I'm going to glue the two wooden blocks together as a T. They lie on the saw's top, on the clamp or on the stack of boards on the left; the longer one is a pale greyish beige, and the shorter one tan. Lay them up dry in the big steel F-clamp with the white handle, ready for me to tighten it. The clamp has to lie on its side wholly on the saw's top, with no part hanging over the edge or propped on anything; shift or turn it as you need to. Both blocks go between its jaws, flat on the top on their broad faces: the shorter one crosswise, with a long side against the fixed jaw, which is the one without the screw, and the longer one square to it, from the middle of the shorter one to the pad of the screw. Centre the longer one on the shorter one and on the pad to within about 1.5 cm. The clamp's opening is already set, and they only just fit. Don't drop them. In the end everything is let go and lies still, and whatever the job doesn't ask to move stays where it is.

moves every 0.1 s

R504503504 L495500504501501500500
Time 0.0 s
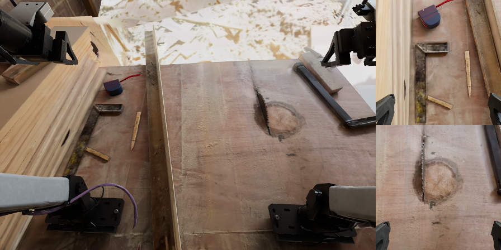C554 R588567338500587550600499501090 L422556344503588547600501492090

R508506508501499500500 L489501508502502500500
R519514520503497500500 L476502518503506499500
R526521531505495500500 L467502527505510499500
R534529546508492500500 L456502539508515498500
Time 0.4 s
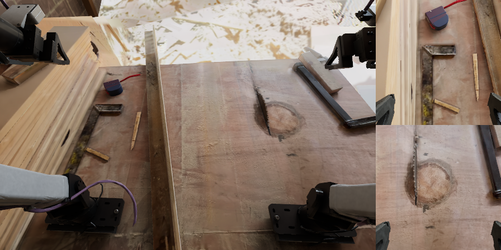C554 R595573342501587550600499500090 L412559348504588547600500492090

R539532556511490500500 L450496548512520498500
R543532563514488500500 L447495553515524498500
R545530567515487499500 L447497555517526499500
R546529568517486499500 L456503550516525499500
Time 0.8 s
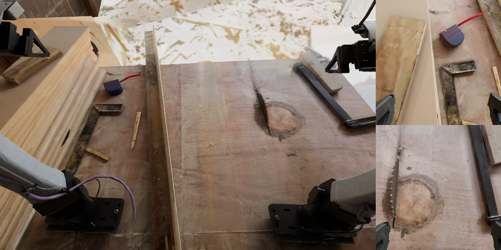C554 R610587358496584554600501505090 L391562363514584553597498478090

R545528568517486498500 L462506545515524498500
R546524568518486498500 L473506536513521498500
R547519569519486497500 L480505528512518498500
R547518568520486497500 L491503516509513498500
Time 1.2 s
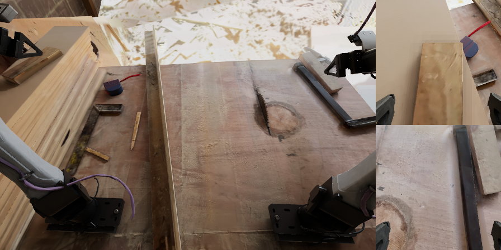C554 R626601377491578561599500515090 L379567374523578558593500462090

R546522566519487498500 L497500510507510498500
R542528564517487499500 L501496506505507498500
R539531563516487499500 L502494504504505498500
R531532557515488499500 L503496501502504497500
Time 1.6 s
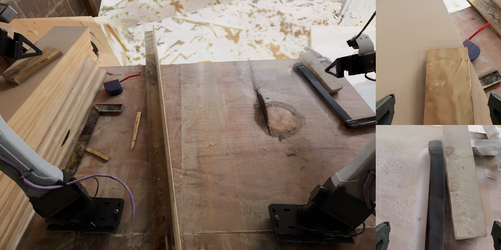C554 R641614396486570570597496523090 L378567376526576560590503457090

R525531550514489500500 L503497500501503497500
R516525540512490501500 L503498500501502497500
R512520533510491501500 L503499499501502497500
R506512522508493501500 L502500499501502497500
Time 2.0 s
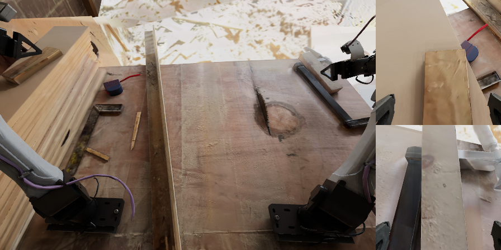C554 R648624408482564574595493529090 L378566376528575560590502456090

R503507515506494501500
R499503508504496502500
R499501505504496502500
R497502502502497502500 L501498500
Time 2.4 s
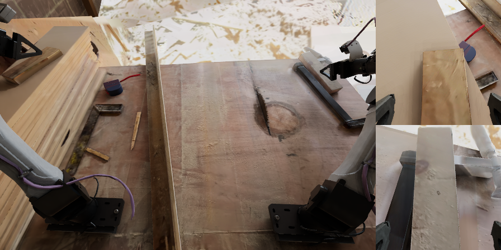C554 R649624411481562576595492531090 L378567376530574560589501455090

R497503502502497502500
R498503502502497502500
R498503502502497502500
R498503502501498502500
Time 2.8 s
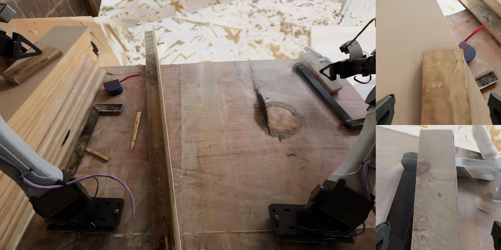C554 R648625411479561576594492532090 L378567376530574560589501455090

R499502500
hold
hold
hold
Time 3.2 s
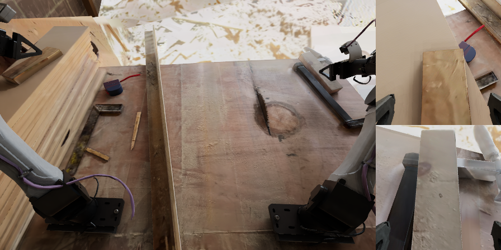C554 R648625412478560577594493533090 L378567376530574560589501455090

hold
hold
hold
hold
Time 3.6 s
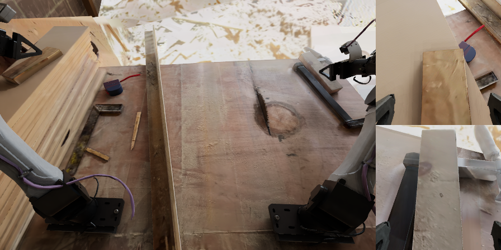C554 R648625411478561576594493533090 L378567376530574560589501455090

hold
R498504504500500500490 L502503503
R496508507500500500490 L505507505
R495514511500500500494 L507513509
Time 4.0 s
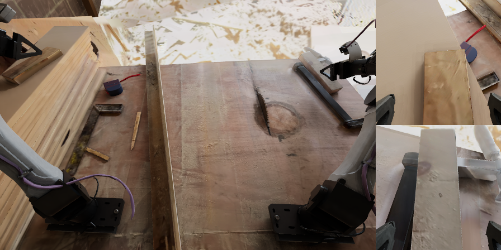C554 R648626412478561576594493533081 L378568377530574560589501455090

R493518515 L509519510
R493518518 L510518512500499501500
R491517520 L509515512500498502500
R492511517 L505509510501497503500
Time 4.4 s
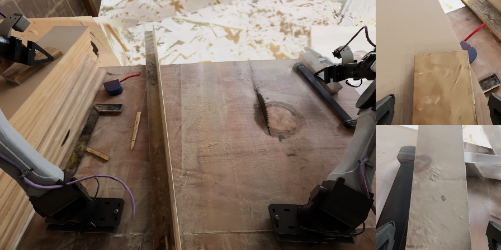C554 R646632415476561576594494534081 L381575380531575559589498455090

R495507513500502500500 L503504507501497503500
R499502508 L501499504501498503500
R501499506 L501497501501498503500
R500500504499502499491 L502497500500499502485
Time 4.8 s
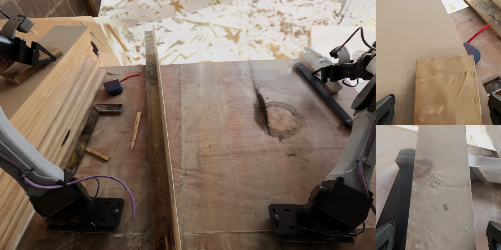C554 R646633417476560576594495534081 L381576381530574560590500456090

R500502503499502499491 L503498499500499502485
R499502503499501499495 L503498499500499502492
R498503502 L503498499
R498502501 L503498499
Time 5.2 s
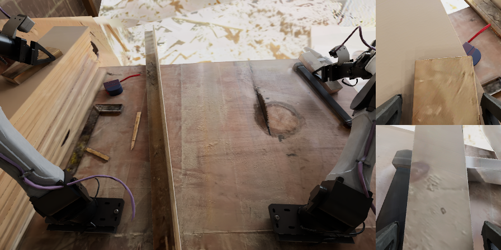C554 R646633418477561576594494533072 L381576381529575560590501456075

R499502500
R500501499500500500460 L500501499500499500460
R500500499500500500460 L499502500499500500460
R500500499500500500460 L500502500500500500460
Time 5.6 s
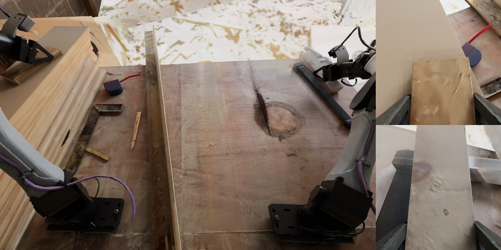C554 R646633418478561576594494533055 L382575381527575561590502457058

R500500499500500500460 L500502500500500499460
R500501499500500500460 L500501500500500499460
hold
hold
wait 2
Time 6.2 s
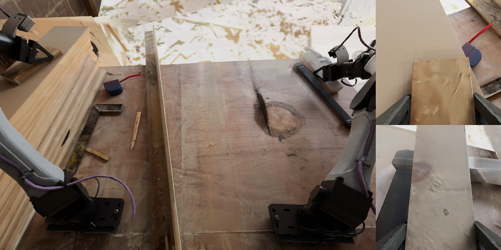C554 R646633418478561576594493533055 L382575381527575561590502457058

R500494498 L501495499
R500488497 L501489498
R497472494499501500490 L509478494
R494457491 L516468491
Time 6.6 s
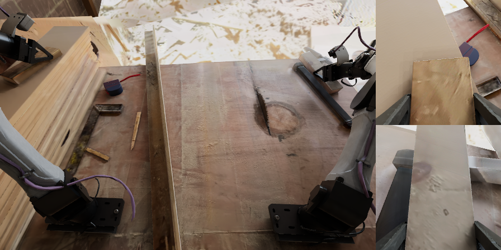C554 R645633417478562576594494532055 L382574380528575559590500457058

R481452486498502501490 L534471487
R468448485499502500490 L551474483
R446451483501501500490 L568481477503501502490
R427458486502500500490 L573487479503500502490
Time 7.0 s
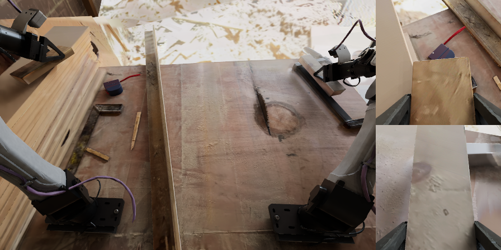C554 R635629407479569570596500529055 L401570373531576557589498454058

R417465489504500499490 L571494481504499502490
R423461494507502496490 L568498484504497502490
R434455495510505495490 L565502485504496502490
R440451497511507494490 L563503486505494502490
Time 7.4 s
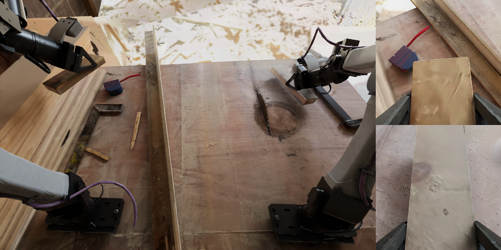C554 R604631396476575562595505531055 L428573364534577555587498450058

R442452497512507495490 L562506487505494502490
R439454498511507495490 L562507487505493501490
R436459496510508497490 L561508489506492501490
R435462495509508498490 L560509490506491501490
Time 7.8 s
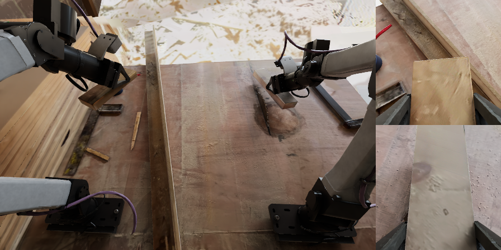C554 R580629387480577561596502529055 L454580355534578552585498447058

R435465494509509498490 L559509491507490500490
R436468495509510499490 L559509492507489500490
R445479499509510499490 L560508493508488499490
R453491501508511500490 L562507494508488498490
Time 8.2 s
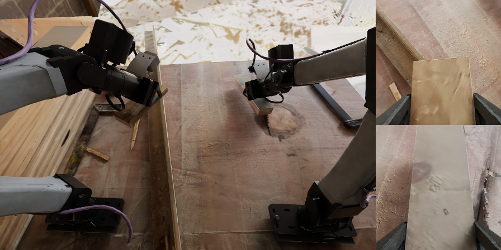C554 R556629379483579559596500527055 L478586345534579551584500445058

R470498507508511501490 L563510495507487498490
R480501512509510501490 L564513495507487498490
R490498518509508501490 L564516494507488497490
R495496518509507501490 L566513496508489495490
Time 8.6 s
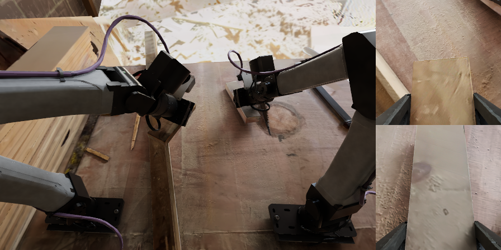C554 R550635377487580559598500521055 L499598336530581550584503446058

R497487519510505501490 L562520500509489494490
R497486517508503501490 L558528503509490493490
R498485516508502501490 L542537506509491493490
R498485516507502501490 L531540509508492493490
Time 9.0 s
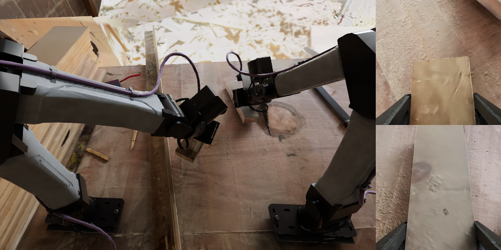C554 R549636378488579561598500519055 L515613332528581552586503449058

R498485516507502501490 L522533511508493493490
R498485516507502501490 L517529510508494494490
R498485515507501501490 L514517509507495495490
R497485514507500501490 L511508509507496495490
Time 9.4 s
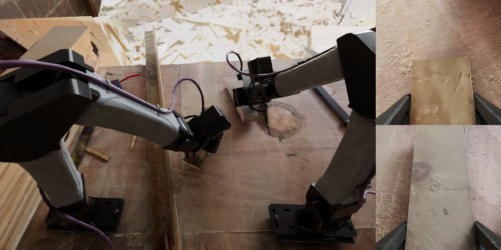C554 R550635379489577563598499517055 L519624332529579554587502451058

R497487511505500501490 L508500510507496496490
R498490508504500501490 L505497509506497497490
R498495503 L502498508505497499490
L500499507505497500490
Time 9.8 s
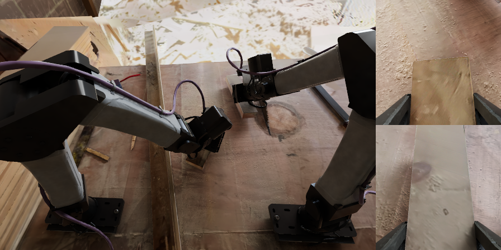C554 R549632382489574566598500517055 L520623333531577556588500452058

L499500506504497500490
L499500506504497500490
L500501505504498501490
L500501503503498501490
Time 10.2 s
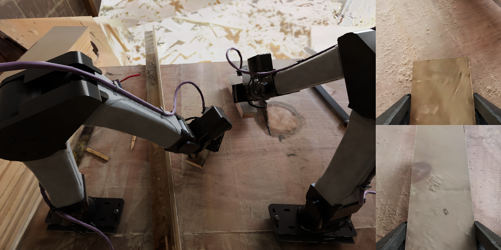C554 R549632382489574566598500517055 L520624334530576558589501454058

hold
L500498501
L501498501
L501498501
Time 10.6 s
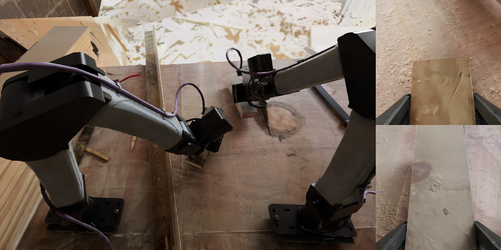C554 R549632382489574566598500517055 L520624334528575560589503454058

hold
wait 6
R500503500 L501502500
R500509500 L501506500
R500512500 L500510500500501499490
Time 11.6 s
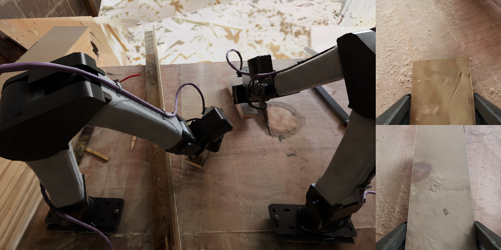C554 R549633381489574566598500517055 L520624334529575560589502454058

R500515501 L500515500
R500516502 L498517500
R500518501 L497517498500501500490
R500517500 L496515498
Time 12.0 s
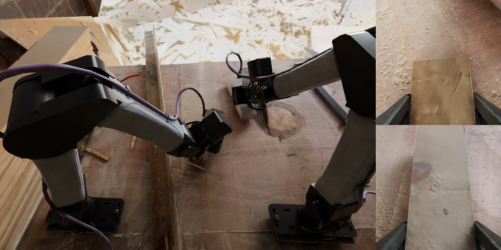C554 R549634382488573567598500517055 L521627334530574560589501455058

R500514500 L497512498
R500512500 L497509499
R500511500 L497508498
R501512499 L496508498
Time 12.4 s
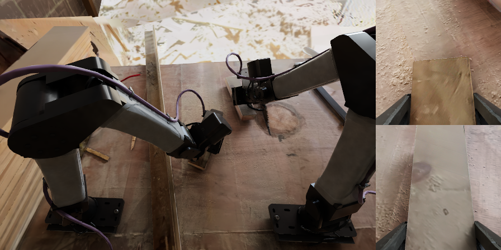C554 R549635382488573567598500517055 L521627334531573561589500455058

R501512499 L495508497
R501510499 L495509497
R500506499 L495508497
L497505498
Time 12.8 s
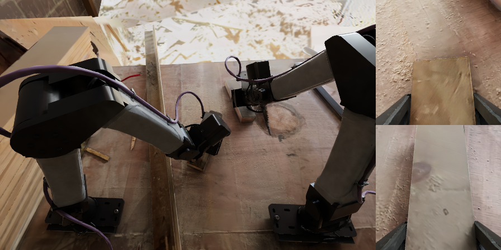C554 R549638382489574566598500517055 L520629334530574561589501454058

L499502499
L499502499
L499502499
L499502499
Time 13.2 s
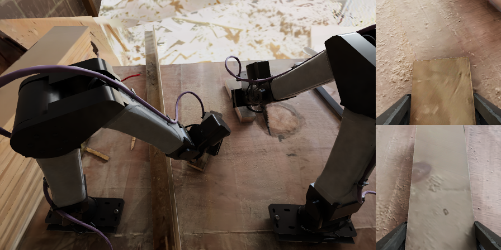C554 R549638382489574566598500517055 L520629334531573560589501454058

L499502499
L499502499
L498502499
L499502499
L498502499
L499502499
R500500500500500500515 L498502499499500501515
R500500500500500500515 L498502499499500501515
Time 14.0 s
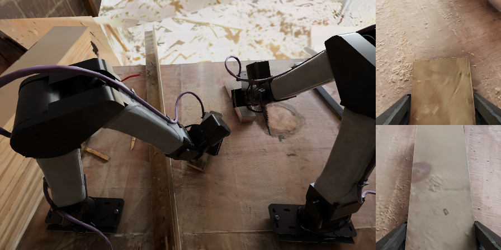C554 R549637382489574566598500517062 L520629334531574560589501454064

R500500500500500500514 L499502499499500501514
R501502498
R501504497
R501504497 L501498501
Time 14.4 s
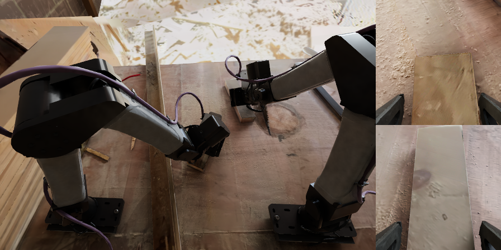C554 R549637383488573568598500517068 L520630333530575560588502453072

R501497496 L502491501
R501491496 L502485501
R504473497 L503467501
R505454500498500500500 L505448502501499497500
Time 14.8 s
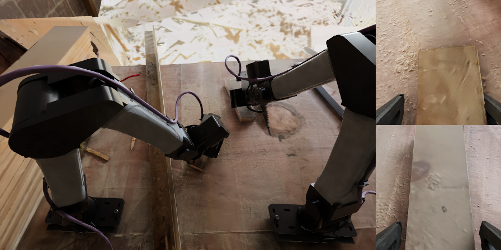C554 R549636381489576565598500517068 L518629333527577558588504453072

R517443504498500500521 L504423505500496496500
R529446506497500500521 L499411506499493497500
R553470503493499499512 L478414505497491499518
R567492499489498498500 L456425503495490502518
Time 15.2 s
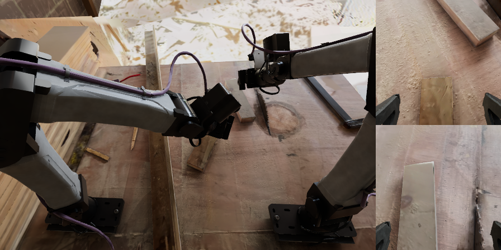C554 R560619387491574566599500514089 L520603335530574560590498457084

R574503498488496497500 L431445503494489505510
R574505501489494498500 L422456503493490506500
R571507504489492498500 L419462503493491505500
R570510503489492499500 L418467502493492504500
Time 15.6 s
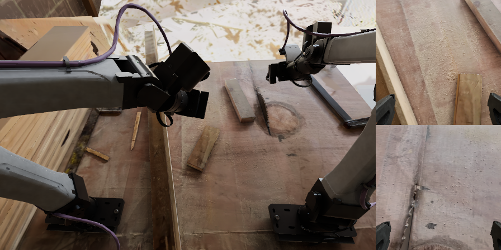C554 R589618391495579561599498511089 L497587338520578559595498469089

R569509502489492500500 L418470500494494504500
R568508502489492500500 L419473498493495505500
R567511502488492501500 L421474497493497505500
R566514501488492501500 L423473496493498505500
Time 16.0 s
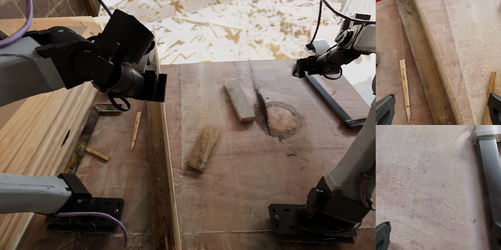C554 R616619396497583556599496511089 L470578341511582556598499481089

R556522497488492502500 L427467497494499503500
R548529494488492503500 L430463498496499502500
R532531492489493504500 L432463498496500502500
R522530493490493504500 L435465497495502502500
